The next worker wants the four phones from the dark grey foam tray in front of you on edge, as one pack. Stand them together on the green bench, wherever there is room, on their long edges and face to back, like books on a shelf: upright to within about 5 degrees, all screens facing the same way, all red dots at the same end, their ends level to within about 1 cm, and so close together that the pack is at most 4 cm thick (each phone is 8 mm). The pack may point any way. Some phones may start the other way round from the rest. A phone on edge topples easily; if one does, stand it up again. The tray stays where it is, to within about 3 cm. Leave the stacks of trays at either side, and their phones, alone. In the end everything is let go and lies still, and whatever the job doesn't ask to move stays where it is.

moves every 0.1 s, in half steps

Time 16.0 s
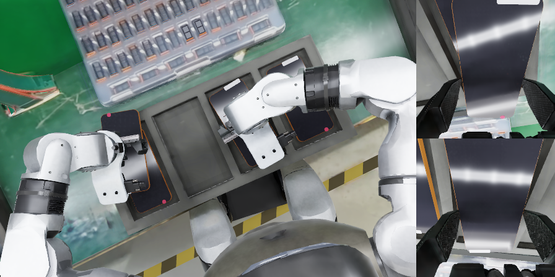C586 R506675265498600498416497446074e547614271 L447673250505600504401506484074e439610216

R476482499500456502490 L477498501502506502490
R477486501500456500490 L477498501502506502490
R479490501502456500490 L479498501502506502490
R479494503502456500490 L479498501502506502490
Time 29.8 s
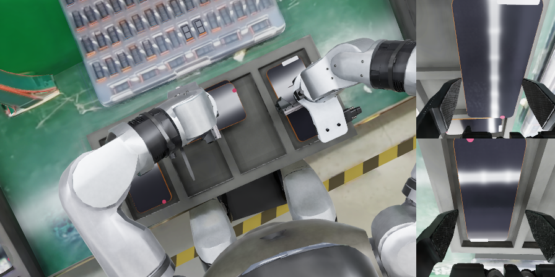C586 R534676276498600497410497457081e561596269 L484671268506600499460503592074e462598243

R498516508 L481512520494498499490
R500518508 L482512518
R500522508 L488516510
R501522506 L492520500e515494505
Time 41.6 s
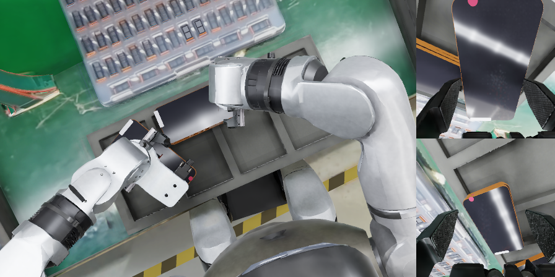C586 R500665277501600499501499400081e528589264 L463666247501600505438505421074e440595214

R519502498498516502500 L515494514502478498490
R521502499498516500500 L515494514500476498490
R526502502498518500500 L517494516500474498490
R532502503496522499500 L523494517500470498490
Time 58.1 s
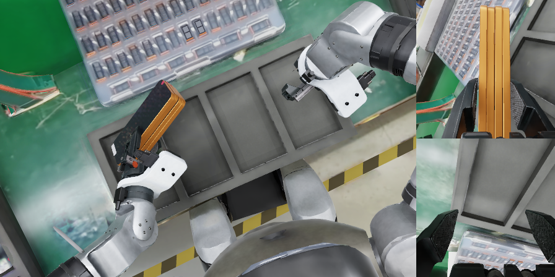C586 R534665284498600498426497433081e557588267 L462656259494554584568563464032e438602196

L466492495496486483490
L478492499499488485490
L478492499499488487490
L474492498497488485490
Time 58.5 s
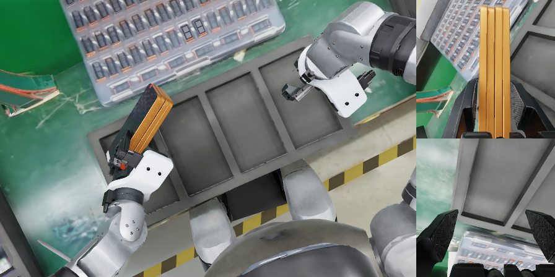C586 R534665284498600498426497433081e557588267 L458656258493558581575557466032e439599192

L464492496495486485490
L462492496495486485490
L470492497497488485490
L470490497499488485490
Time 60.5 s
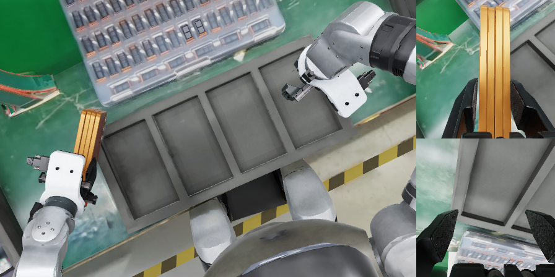C586 R534665284498600498426497433081e557588267 L432659248493578563596522483032e443595184

L462492498501486488490
L461490500503486488490
L460492497501486488490
L456492496501486488490
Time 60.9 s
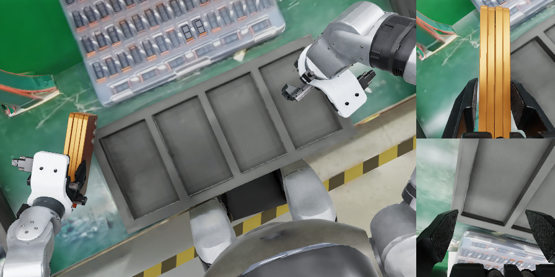C586 R534665284498600498426497433081e557588267 L427660247495580559598516488032e442595185

L458492495501486488490
L460490497502486490490
L466490498502488492490
L470490497502488492490
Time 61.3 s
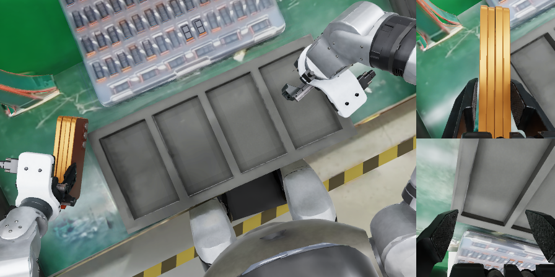C586 R534665284498600498426497433081e557588267 L423661246496583556599511492032e442596187

L469490499504488491490
L471490500506490491490
L471490502506490493490
L473488500505490495490
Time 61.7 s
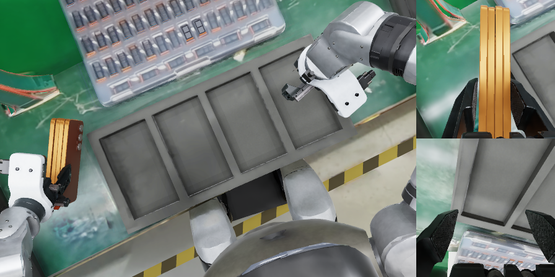C586 R534665284498600498426497433081e557588267 L420662245497584555600508494032e441597188

L476488499503490495490
L476488499503490495490
L476488499505490495490
L477486503507492495490
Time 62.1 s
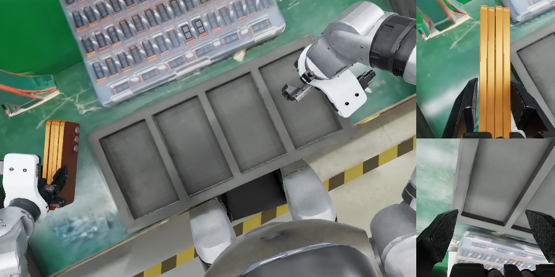C586 R534665284498600498426497433081e557588267 L418663244497585553600506496032e440597189

L479486501507492495490
L479488501505492495490
L480488500505492495490
L480488500505492495490
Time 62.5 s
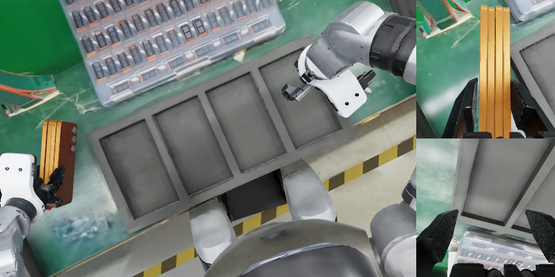C586 R534665284498600498426497433081e557588267 L416663244498585552600504497032e440598190

L480488500505490495490
L480488500505490495490
L480488500505490495490
L478488499505492495490
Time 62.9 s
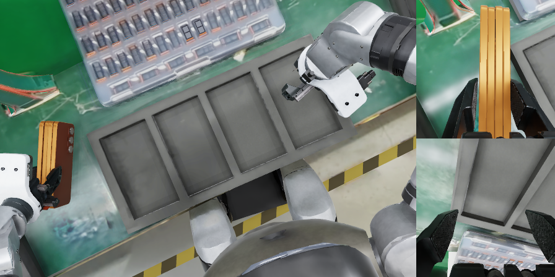C586 R534665284498600498426497433081e557588267 L415664244498586552600503499032e440599191

L478488497505492495490
L480488498507492495490
L484486498507492497490
L487484503507492497490
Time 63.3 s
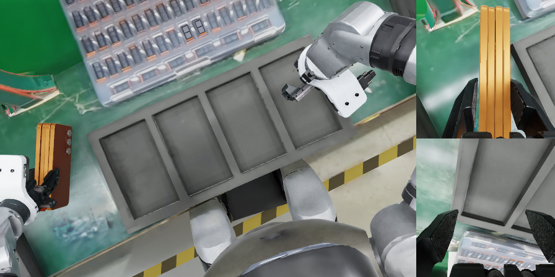C586 R534665284498600498426497433081e557588267 L414664243498586551600502500032e439599191

L489484504509494498490
L489484504509494498490
L490482508509494498490
L489486504506496499490
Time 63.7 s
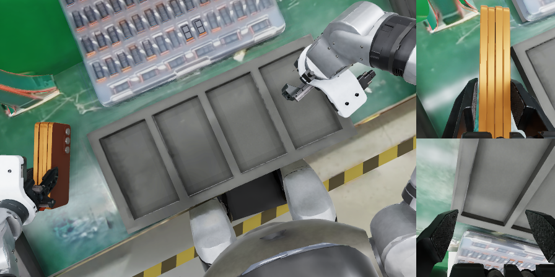C586 R534665284498600498426497433081e557588267 L413664243498585552600501502032e439599191

L492490500
L495492503
L499496504
hold
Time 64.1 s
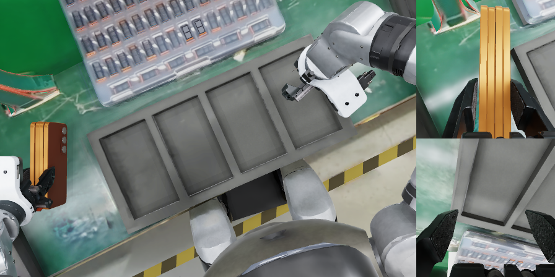C586 R534665284498600498426497433081e557588267 L412663244498585553600501503032e439599191

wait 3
L500502500
L502506500
L500510500
L500512498
L499514496
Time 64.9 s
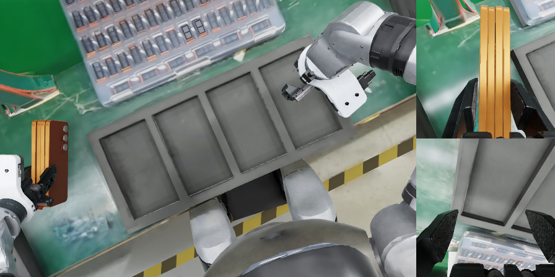C586 R534665284498600498426497433081e557588267 L413663244499584554600501502032e439599192

L499514494
L499514496
L501514496
L499514496
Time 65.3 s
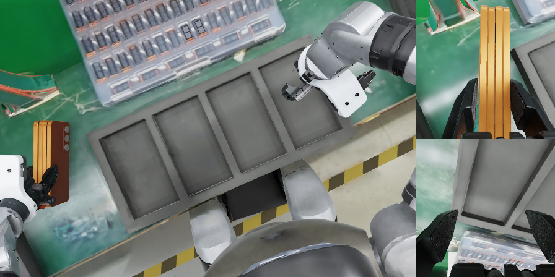C586 R534665284498600498426497433081e557588267 L413665244499584554600501502032e439600192

L499514494
L499514494
L499512496
L499512496
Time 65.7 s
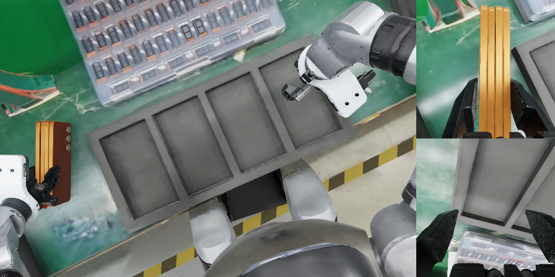C586 R534665284498600498426497433081e557588267 L413667244499584554600500502032e439601193

L499512496
L497514493
L499514494
L499514494
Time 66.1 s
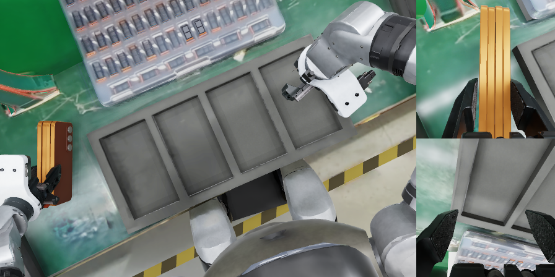C586 R534665284498600498426497433081e557588267 L413668244499584554600500502032e438601194

L499514494
L499514494
L497514493
L497512493
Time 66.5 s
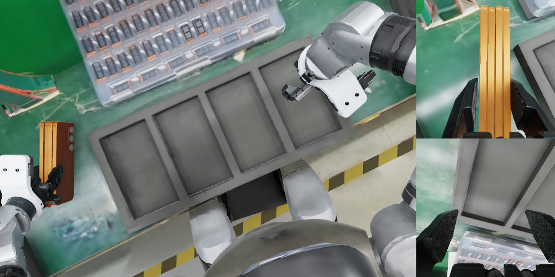C586 R534665284498600498426497433081e557588267 L413670244499584554600500502032e438602194

L497512493
L497512493
L499514494
L499514494
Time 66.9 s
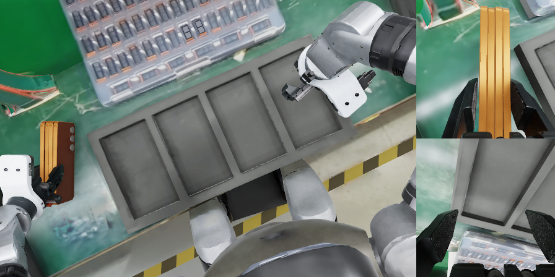C586 R534665284498600498426497433081e557588267 L413671245499584555600500502032e438603195

L499516494
L500518492
L498520489
L499522487
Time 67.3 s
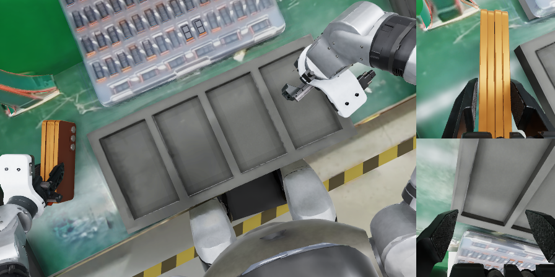C586 R534665284498600498426497433081e557588267 L413671245499583556600500502032e438603195

L499524487494498501490
L500500500500500500490
hold
hold
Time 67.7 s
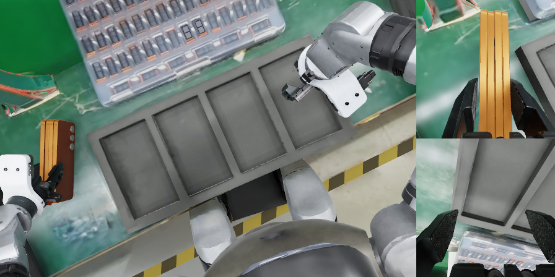C586 R534665284498600498426497433081e557588267 L412671245499582557600500502032e438603195

hold
L501502496
L500502498500500500509
hold
hold
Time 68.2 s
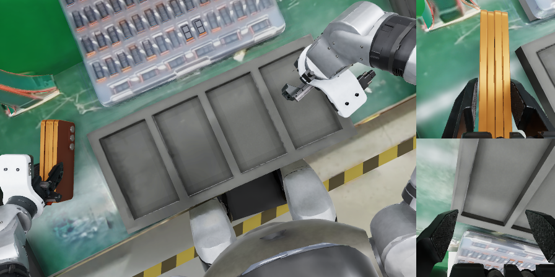C586 R534665284498600498426497433081e557588267 L412671245499582557600500502032e438603195

hold
hold
hold
hold
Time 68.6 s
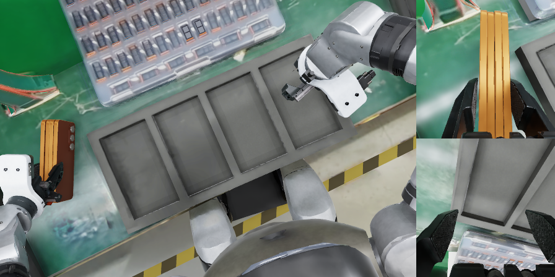C586 R534665284498600498426497433081e557588267 L412671245499582557600500502032e438603195

L500502498498500500540
L500502498498500500540
L502510490494498499537
L503512488494500499518
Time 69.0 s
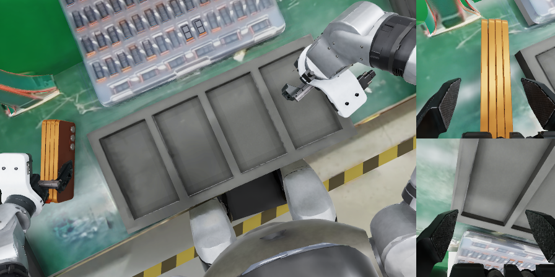C586 R534665284498600498426497433081e557588267 L412670246498581559600501502078e438603195

L504510491497500497507
L502508492
L501504496
hold
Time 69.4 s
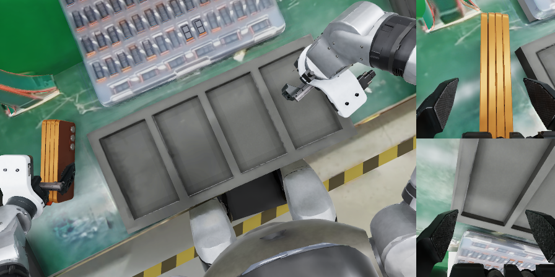C586 R534665284498600498426497433081e557588267 L412671245499582557600500502081e438603195

L501472506
L501442515
L504424519
L504424517
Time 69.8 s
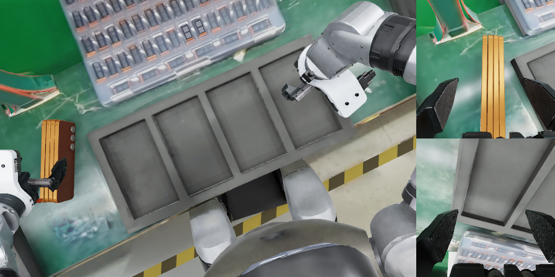C586 R534665284498600498426497433081e557588267 L412661248498581558600500503081e439600193

L504454509
L503480505
L503496503
L501494504
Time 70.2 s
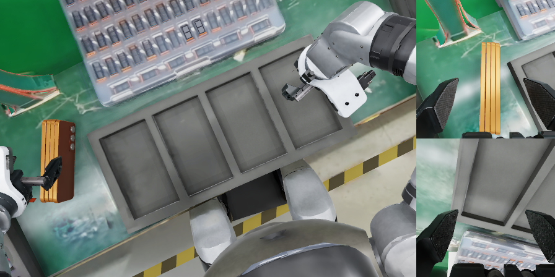C586 R534665284498600498426497433081e557588267 L412657248499582557600499503081e439598192

L501494504
L499494504
L501496504
L500496502
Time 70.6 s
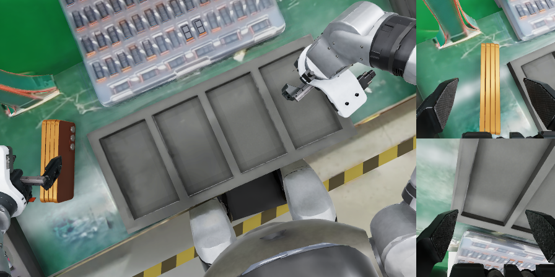C586 R534665284498600498426497433081e557588267 L412657249499582557600500502081e439598192

hold
hold
hold
hold
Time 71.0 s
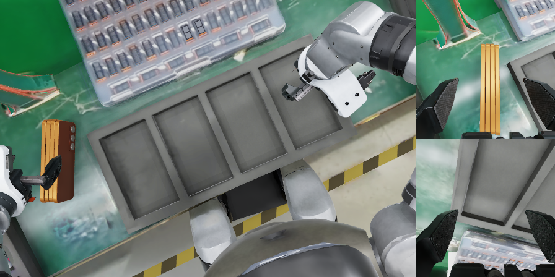C586 R534665284498600498426497433081e557588267 L412656249499582557600500502081e439598192

hold
hold
hold
hold
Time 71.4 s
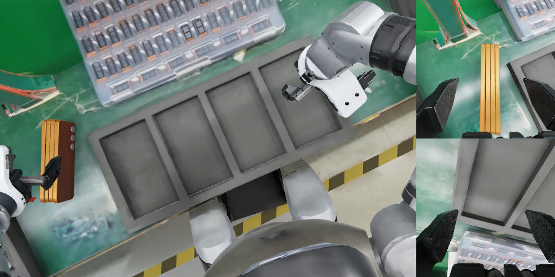C586 R534665284498600498426497433081e557588267 L412656249499582557600500502081e439598192

hold
hold
hold
hold
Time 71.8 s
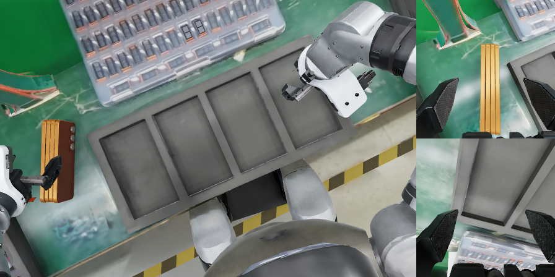C586 R534665284498600498426497433081e557588267 L412656249499582557600500502081e439598192

done
